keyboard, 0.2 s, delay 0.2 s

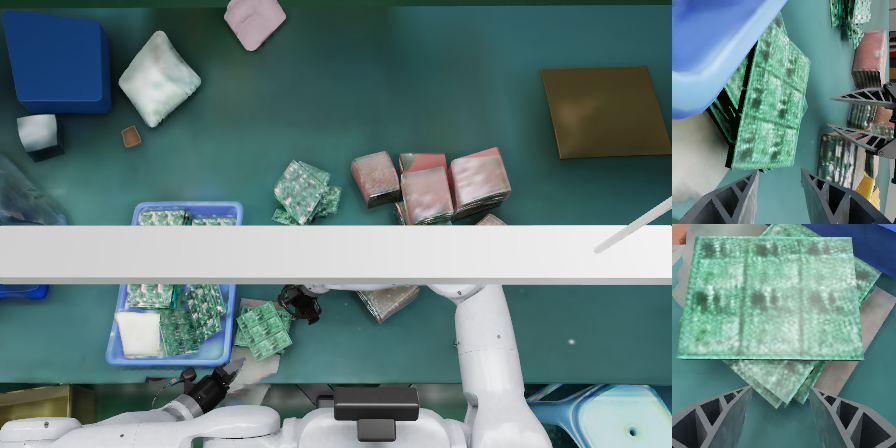R -133 1226 245, -44 86 -24, -47 0 88, 30. L -234 1203 111, 54 55 63, 36 -83 42, 23. Camera 1311, -1 93 36, 100 1 0

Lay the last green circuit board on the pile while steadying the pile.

esc
